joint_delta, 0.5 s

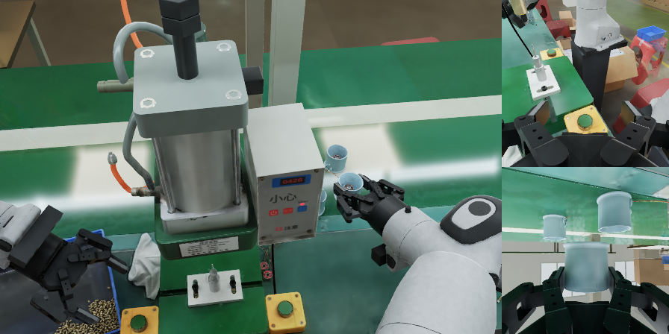R joints 53 -81 -112 -151 147 174 -116, 420 -297 119, 91 31 -29, -32 95 1, 49. L joints -23 -13 47 -163 -29 106 110, 211 172 157, -36 -77 -53, -91 43 0, 85. Camera -147 -20 844, 66 -8 -75, -12 -99 0

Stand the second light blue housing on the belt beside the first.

R639543488591548361552460 L500500500500500500500501
